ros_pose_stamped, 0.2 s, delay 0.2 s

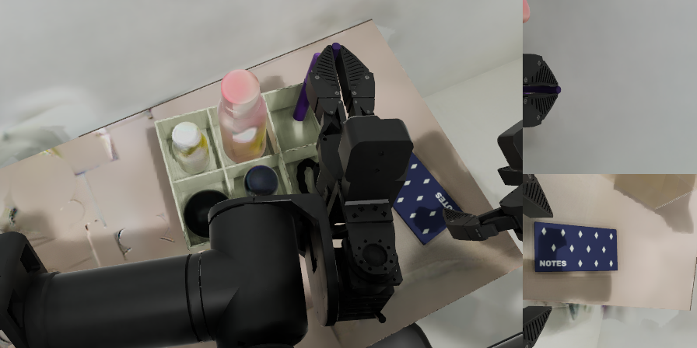R 259 -337 103, 43 8 -90, 20 -98 0, 100. L 416 -154 369, 91 -31 -28, -35 -93 -10, 9. Camera 162 42 922, 29 -13 -95, -40 -92 0
right_pose: {position: {x: 0.2586, y: -0.3373, z: 0.1032}, orientation: {x: -0.969, y: -0.097, z: -0.224, w: 0.021}}
right_gripper: {position: 0.1001}
left_pose: {position: {x: 0.4156, y: -0.1544, z: 0.3690}, orientation: {x: 0.781, y: -0.171, z: 0.598, w: 0.065}}
left_gripper: {position: 0.0086}

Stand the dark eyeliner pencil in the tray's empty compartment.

right_pose: {position: {x: 0.2584, y: -0.3371, z: 0.1029}, orientation: {x: -0.970, y: -0.098, z: -0.224, w: 0.021}}
right_gripper: {position: 0.1004}
left_pose: {position: {x: 0.4111, y: -0.1594, z: 0.3618}, orientation: {x: 0.780, y: -0.173, z: 0.598, w: 0.062}}
left_gripper: {position: 0.0000}
